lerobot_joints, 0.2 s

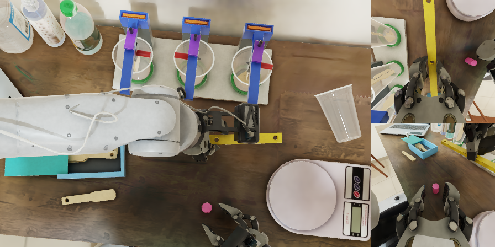R joints -79 -27 13 -112 -64 14 -19, 204 -61 57, 52 79 -32, 84 -54 2, 45. L joints 11 -67 12 -95 24 -6 -46, 353 -40 85, 7 -42 -91, -99 -13 -2, 20. Camera 227 -1 1007, 16 2 -99, 14 -99 0
{"right_j1.pos": -79.5, "right_j2.pos": -27.4, "right_j3.pos": 12.7, "right_j4.pos": -112.1, "right_j5.pos": -64.1, "right_j6.pos": 14.1, "right_j7.pos": -19.3, "right_grip.pos": 37, "left_j1.pos": 10.7, "left_j2.pos": -66.7, "left_j3.pos": 11.8, "left_j4.pos": -94.7, "left_j5.pos": 24.3, "left_j6.pos": -6.1, "left_j7.pos": -45.7, "left_grip.pos": 16}

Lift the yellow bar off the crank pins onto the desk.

{"right_j1.pos": -79.5, "right_j2.pos": -27.4, "right_j3.pos": 12.7, "right_j4.pos": -112.1, "right_j5.pos": -64.1, "right_j6.pos": 14.1, "right_j7.pos": -19.3, "right_grip.pos": 37, "left_j1.pos": 13.9, "left_j2.pos": -64.4, "left_j3.pos": 11.7, "left_j4.pos": -92.7, "left_j5.pos": 26.6, "left_j6.pos": -7.9, "left_j7.pos": -42.2, "left_grip.pos": 0}
